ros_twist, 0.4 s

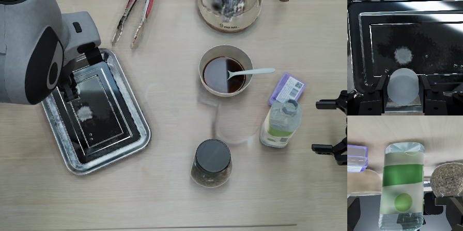R 381 -320 87, 18 89 -42, -97 22 5, 85. L 469 173 89, -1 0 -100, -92 -40 1, 31. Camera 113 -34 893, 34 0 -94, -1 -100 0

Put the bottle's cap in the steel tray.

right_twist: {linear: {x: 0.000, y: 0.000, z: 0.000}, angular: {x: 0.00, y: 0.01, z: 0.00}}
right_gripper: {position: 0.085}
left_twist: {linear: {x: 0.000, y: 0.019, z: -0.052}, angular: {x: -0.01, y: -0.01, z: -0.03}}
left_gripper: {position: 0.000}
